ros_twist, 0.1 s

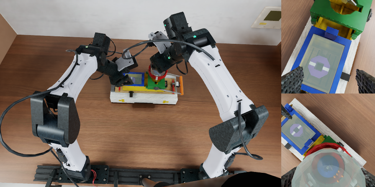R 401 -39 262, 36 31 -88, 67 -74 1, 63. L 383 83 171, 14 -64 -76, -94 -32 10, 60. Camera -32 33 836, 45 0 -89, 3 -100 2

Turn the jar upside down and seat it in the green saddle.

right_twist: {linear: {x: -0.004, y: 0.000, z: -0.007}, angular: {x: 0.00, y: 0.00, z: 0.00}}
right_gripper: {position: 0.022}
left_twist: {linear: {x: 0.000, y: 0.000, z: 0.000}, angular: {x: 0.00, y: 0.00, z: 0.00}}
left_gripper: {position: 0.060}
